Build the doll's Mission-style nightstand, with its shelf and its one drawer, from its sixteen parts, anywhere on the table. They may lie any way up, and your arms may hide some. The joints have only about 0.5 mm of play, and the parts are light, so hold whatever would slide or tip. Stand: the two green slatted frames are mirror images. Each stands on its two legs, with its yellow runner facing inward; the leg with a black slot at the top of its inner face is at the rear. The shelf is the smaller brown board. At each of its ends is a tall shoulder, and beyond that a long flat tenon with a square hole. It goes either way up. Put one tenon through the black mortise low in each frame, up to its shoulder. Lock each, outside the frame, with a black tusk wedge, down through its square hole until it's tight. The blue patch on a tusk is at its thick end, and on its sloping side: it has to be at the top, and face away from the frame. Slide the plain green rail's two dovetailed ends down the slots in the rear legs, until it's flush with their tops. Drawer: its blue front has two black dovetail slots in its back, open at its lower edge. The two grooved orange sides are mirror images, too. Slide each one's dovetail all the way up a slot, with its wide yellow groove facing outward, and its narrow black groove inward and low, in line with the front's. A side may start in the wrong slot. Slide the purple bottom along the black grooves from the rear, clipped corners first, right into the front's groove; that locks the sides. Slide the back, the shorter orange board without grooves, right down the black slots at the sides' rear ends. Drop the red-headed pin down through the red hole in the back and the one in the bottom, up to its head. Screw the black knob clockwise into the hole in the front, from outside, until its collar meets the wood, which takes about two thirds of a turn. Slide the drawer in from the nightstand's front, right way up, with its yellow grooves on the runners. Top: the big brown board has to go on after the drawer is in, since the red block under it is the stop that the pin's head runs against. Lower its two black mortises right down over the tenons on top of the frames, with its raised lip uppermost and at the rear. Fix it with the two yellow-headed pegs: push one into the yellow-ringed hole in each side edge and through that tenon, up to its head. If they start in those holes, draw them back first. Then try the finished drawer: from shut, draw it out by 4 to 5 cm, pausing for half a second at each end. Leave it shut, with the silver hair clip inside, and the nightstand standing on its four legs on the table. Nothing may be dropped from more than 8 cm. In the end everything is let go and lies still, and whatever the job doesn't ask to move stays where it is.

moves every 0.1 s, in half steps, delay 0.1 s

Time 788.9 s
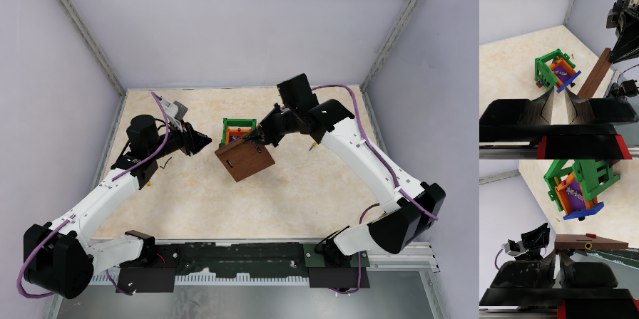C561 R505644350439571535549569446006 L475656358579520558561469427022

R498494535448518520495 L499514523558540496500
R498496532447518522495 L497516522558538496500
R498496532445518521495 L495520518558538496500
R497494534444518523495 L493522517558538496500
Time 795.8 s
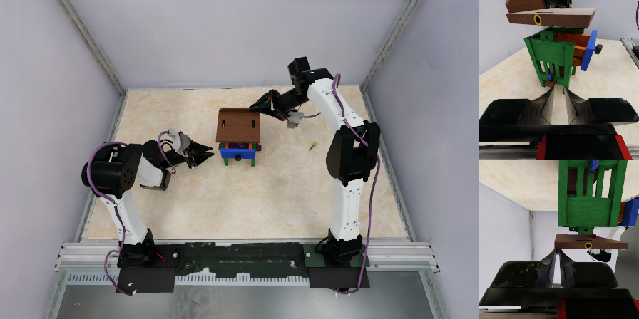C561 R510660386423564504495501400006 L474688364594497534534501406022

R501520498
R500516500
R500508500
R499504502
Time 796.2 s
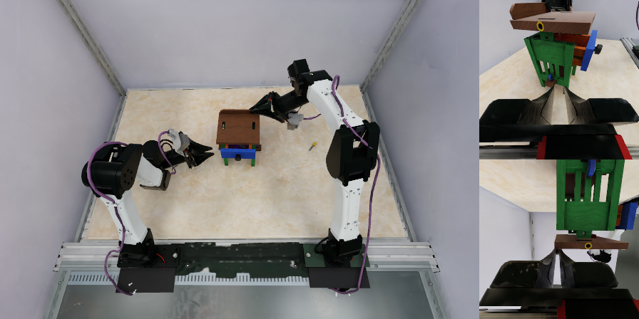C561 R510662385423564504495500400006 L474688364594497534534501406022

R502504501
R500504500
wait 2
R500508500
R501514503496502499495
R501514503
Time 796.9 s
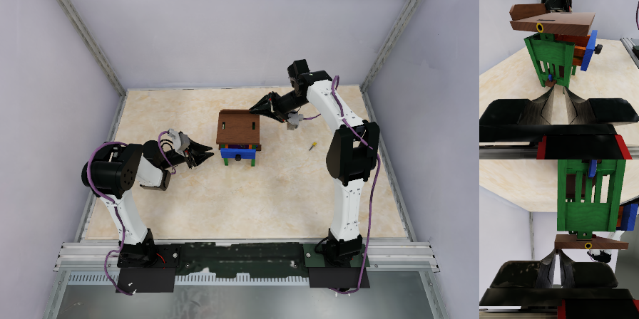C561 R510663385423564503495500400006 L474688364594497534534501406022

R499514504
R498518503496500499495
R498518503
R499516502
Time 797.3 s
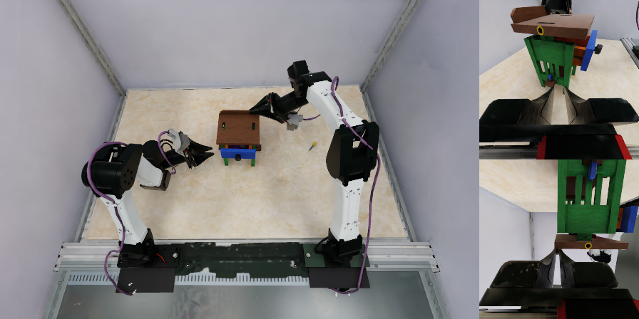C561 R510663386423564504495500400006 L474688364594497534534501406022

R499516502
R499516502494502498495
R499516502494502498495
R499516502494502498495
R501516503
R501516503
R501516503
R499516502
R501514503
R501512503
R501510503
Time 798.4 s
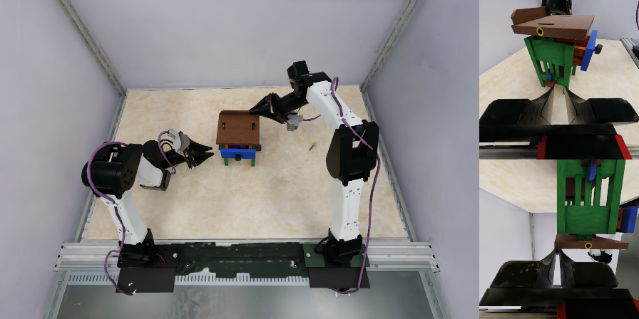C561 R510664386423564503495499400006 L474688364594497534534501406022

R499508502
hold
hold
hold
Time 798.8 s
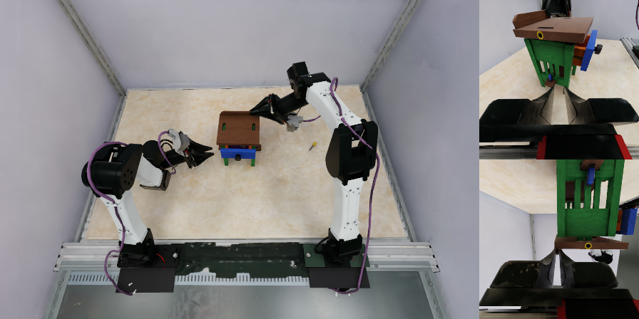C561 R510665386423564503494498400006 L474688364594497534534501406022

R500504500503500499495
R497510498506500502495
R499510497
R498504499507500500495
R501502498505500496495
R501504498505500496495
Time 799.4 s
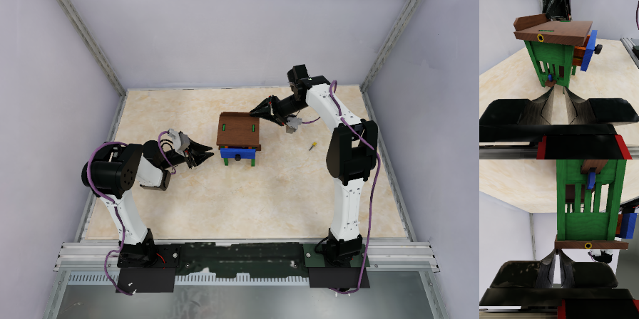C561 R510667386422562503495498400006 L474688364594497534534501406022

R501504498505500496495
R501504498505500496495
R499504497503500495495
R499504497504500493495
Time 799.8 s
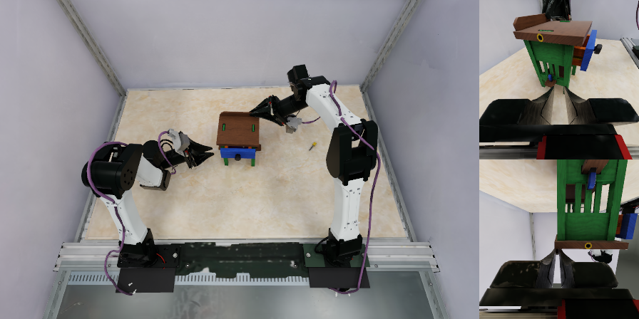C561 R510667386421562503495498400006 L474688364594497534534501406022

R499504497503500495495
R501504498503500495495
R501504498503500495495
R501504498503500495495
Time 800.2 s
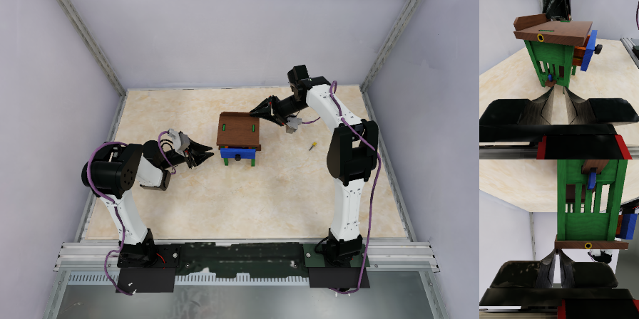C561 R510667386421562504495499400006 L474688364594497534534501406022

hold
hold
hold
hold
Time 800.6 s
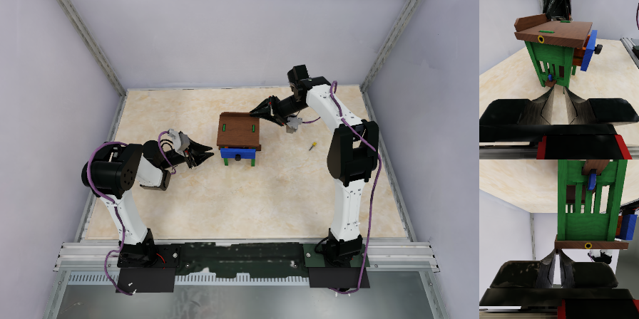C561 R510667386422563504494500400006 L474688364594497534534501406022

hold
R497500498499500497495
R497500498500500493495
R497498498498500492495
R496496499499500490495
R496498499498500492495
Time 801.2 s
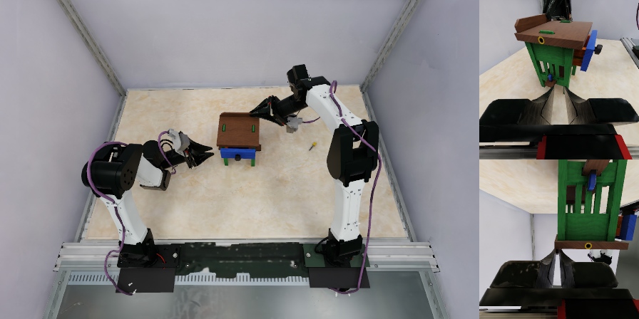C561 R510667386423564505494501400006 L474688364594497534534501406022

R498500499498500496495
R500504500
R502506501499500502495
R502506501
R502506501
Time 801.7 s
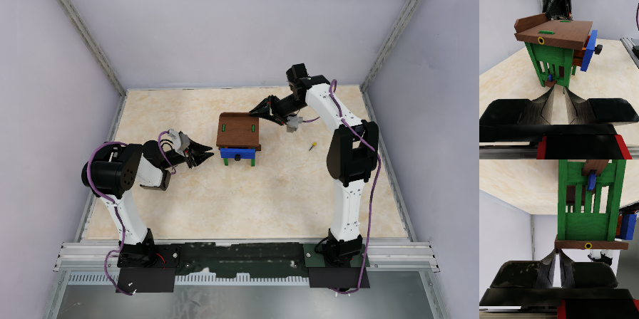C561 R510666386424565505494501400006 L474688364594497534534501406022

R502504501
R502504501
R502504501
R502504501
R502504501
hold
R502504501
R502504501
R502504501
R502504501
R502504501
R500502500
R497502498
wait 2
R497500498500500500515
R497500498500500500515
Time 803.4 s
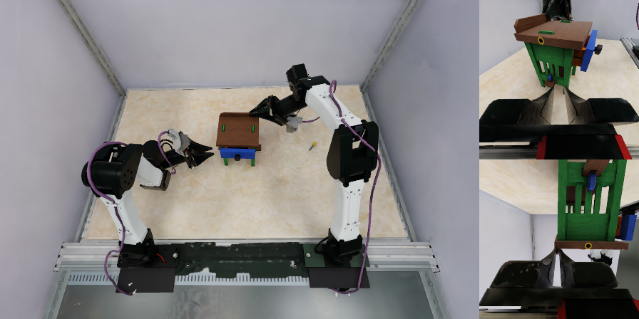C561 R510667386424565505494501400006 L474688364594497534534501406022

R497500498500498500513
R494490498
R495492497
R495492497
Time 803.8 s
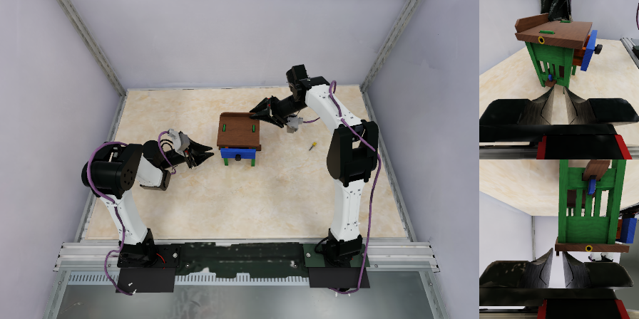C561 R510668386425566506493501400020 L474688364594497534534501406022

R495492497
R495482497
R495472497
R496460499
R498450503
R501446503
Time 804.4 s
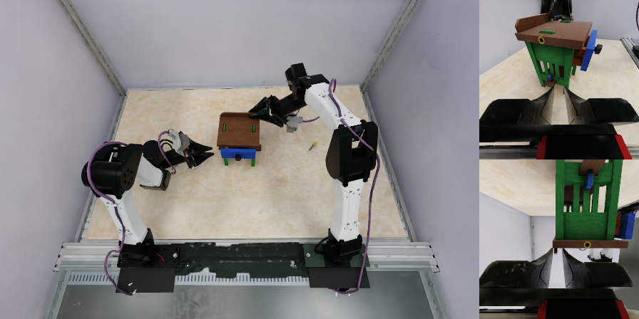C561 R510666385425566504495500400020 L474688364594497534534501406022

R501448503
R502464501
R500478500
R500490500
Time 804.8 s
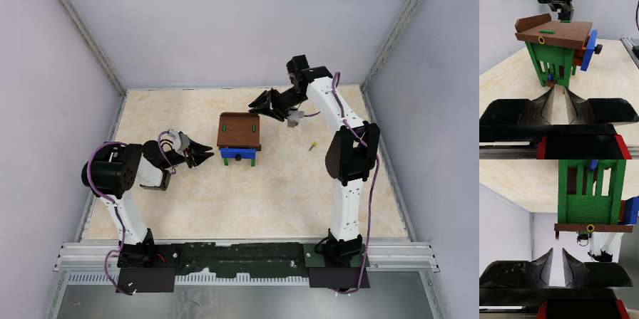C561 R510659386425566505495501400020 L474688364594497534534501406022

R501492503
R499492504
R499490504
R499490504
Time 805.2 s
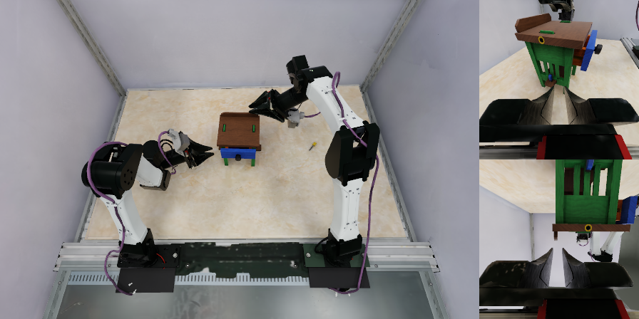C561 R510660385425566504495499400020 L474688364594497534534501406022

R499488504
R499490504
R499490504
R501494503
R501494503
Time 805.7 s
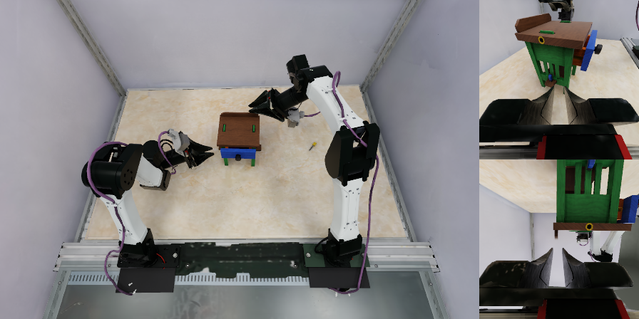C561 R510659385425566504495500400020 L474688364594497534534501406022

R499496502
R501496503
hold
hold
hold
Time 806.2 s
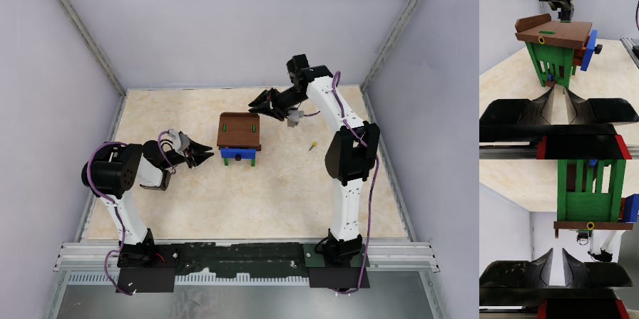C561 R509658385424565504495501400020 L474688364594497534534501406022

hold
R512490501501502498509 L486486496494490498507
R523482501502502497509 L475472491487480498507
R529474500504500493507 L458470484478468497505
R534470496506498492500 L450482485469460496500
